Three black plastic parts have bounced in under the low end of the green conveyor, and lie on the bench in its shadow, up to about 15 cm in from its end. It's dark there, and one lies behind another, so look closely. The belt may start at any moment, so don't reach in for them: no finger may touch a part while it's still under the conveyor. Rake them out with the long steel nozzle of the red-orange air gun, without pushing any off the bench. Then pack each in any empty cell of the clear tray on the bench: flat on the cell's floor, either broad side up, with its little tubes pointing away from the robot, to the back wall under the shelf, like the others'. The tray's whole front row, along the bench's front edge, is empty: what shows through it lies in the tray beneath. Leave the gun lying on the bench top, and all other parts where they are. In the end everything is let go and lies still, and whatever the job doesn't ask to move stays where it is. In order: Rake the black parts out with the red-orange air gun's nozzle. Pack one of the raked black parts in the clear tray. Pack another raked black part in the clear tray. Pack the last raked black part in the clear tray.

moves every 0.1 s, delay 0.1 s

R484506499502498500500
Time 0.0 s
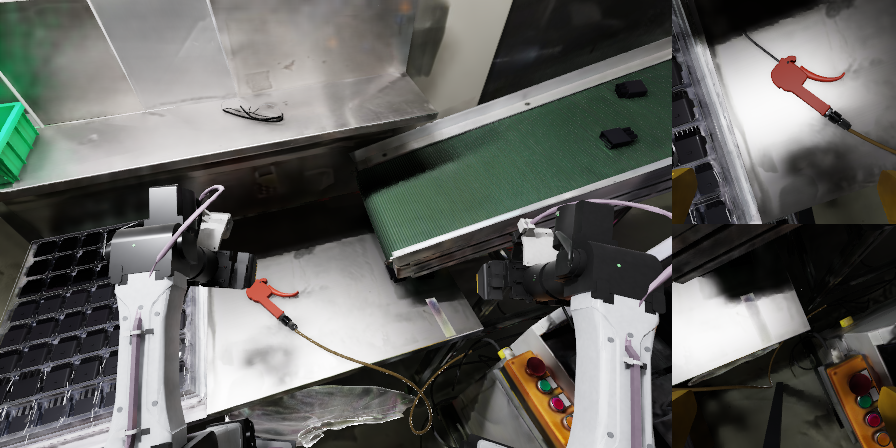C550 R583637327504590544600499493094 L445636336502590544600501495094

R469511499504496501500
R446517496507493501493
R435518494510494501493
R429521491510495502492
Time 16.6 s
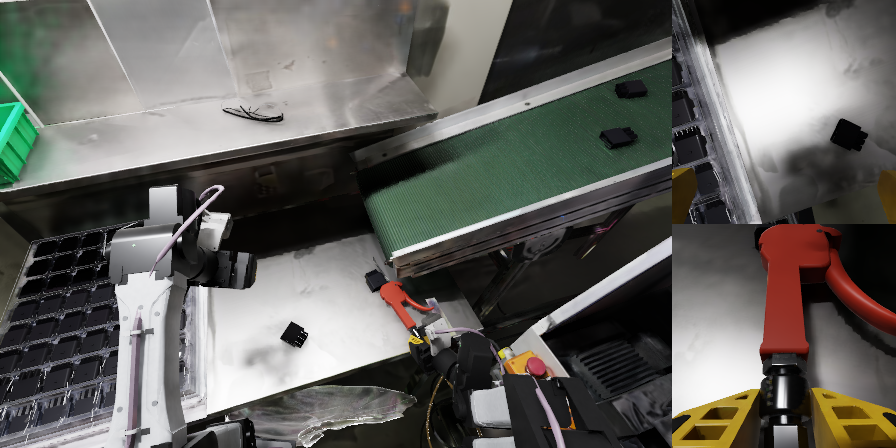C550 R550706331458550575587500549024 L445636336502590544600501495094

R462504483498484500490
R463504481498484500490
R464504479498484500490
R464504477498484500490
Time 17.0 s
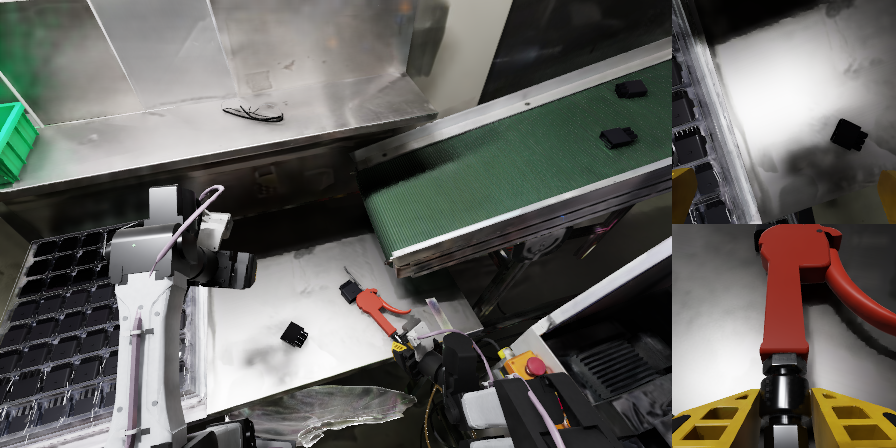C550 R538706327445550567577500563024 L445636336502590544600501495094

R465504476498484500490
R469504476498485500490
R472504477498486500490
R485492492503493501490
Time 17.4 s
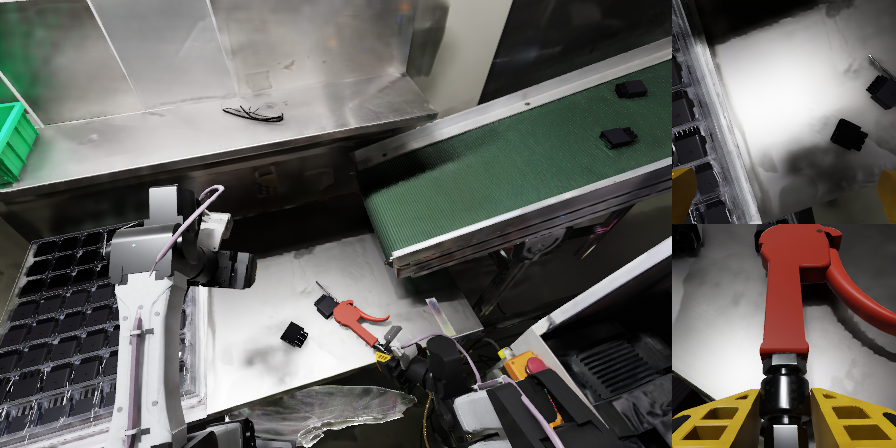C550 R528706321435550557566500575024 L445636336502590544600501495094

R496480506507499503490
R503475534508506503490
R505478554505511503490
R514490566501515501490
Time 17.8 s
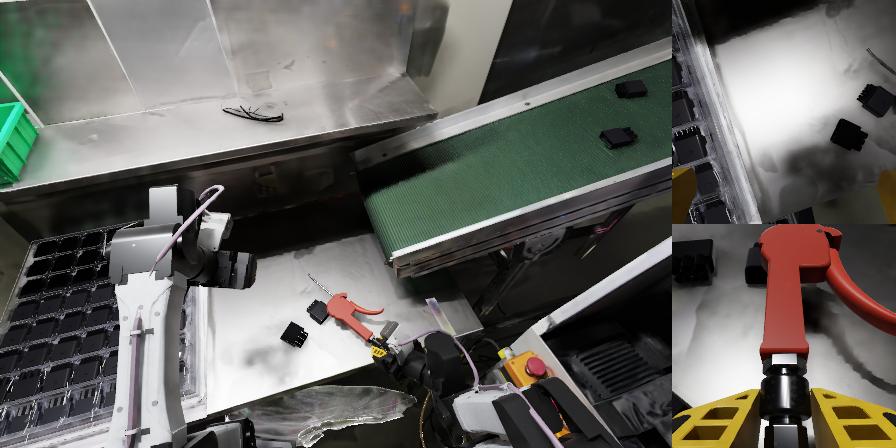C550 R526699326433543561565495576024 L445636336502590544600501495094

R523502567497517500490
R538508557496520499490
R549510547496521500490
R560512531495522500490
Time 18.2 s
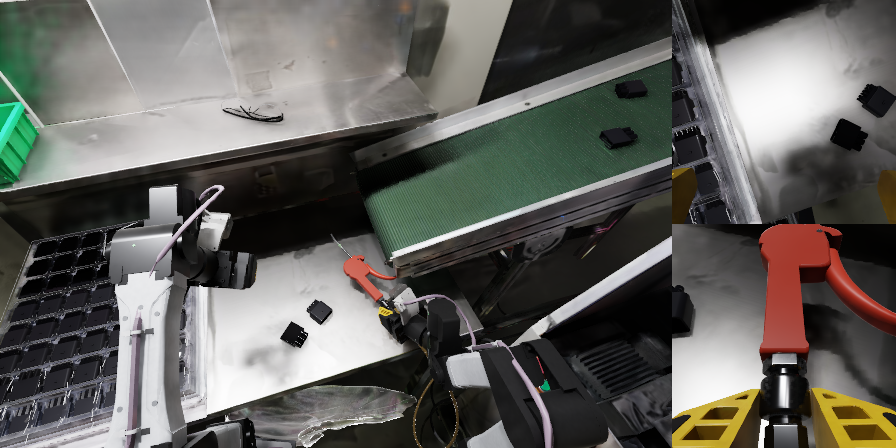C550 R534696348445541573578494562024 L445636336502590544600501495094

R565513522495522500490
R562513513495520500490
R557515509495518500490
R543519503493513500490
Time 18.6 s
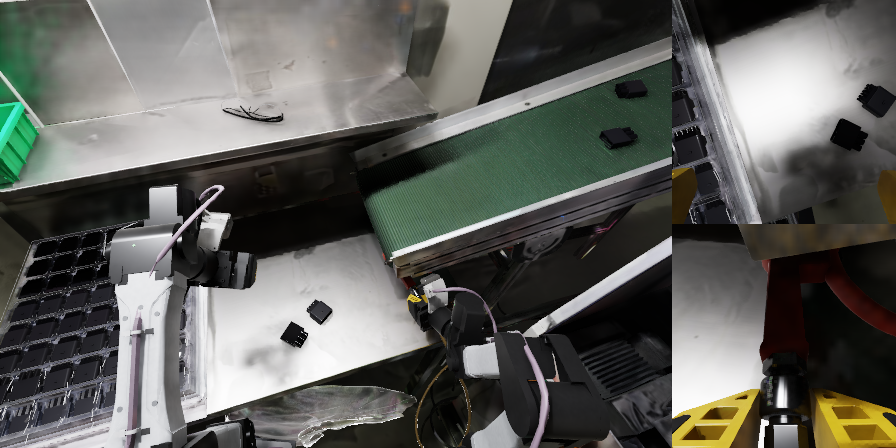C550 R553697355462542582590495543024 L445636336502590544600501495094

R532522499492510500490
R517517498494505500490
R507513498496503500490
R502510498497501500490
